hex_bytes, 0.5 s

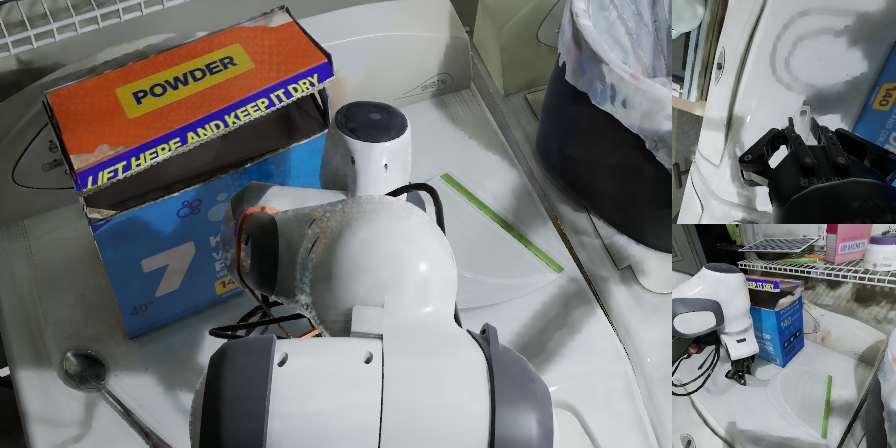R 1 1188 700, -7 100 -7, -66 1 75, 34. Camera 1234, -1 81 58, 100 1 0

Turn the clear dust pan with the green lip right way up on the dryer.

8115744B78EBA6B43AFFF
